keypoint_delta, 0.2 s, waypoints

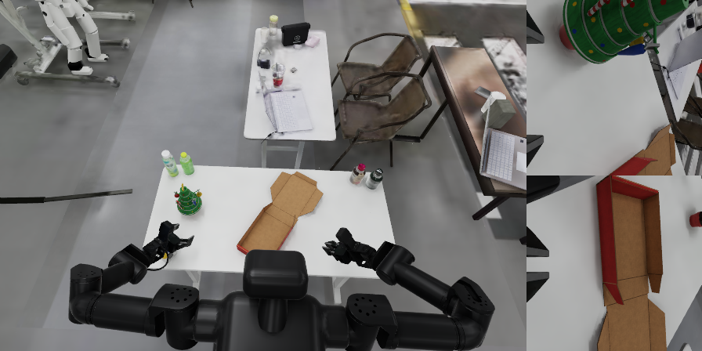R 288 1219 436, -56 71 43, 60 0 80, 15. L -329 1272 525, 48 54 69, 80 3 -59, 85. Camera 1376, 1 84 55, 100 -1 0

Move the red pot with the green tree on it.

R500500500497500496502500503 L520515497492488530467492508
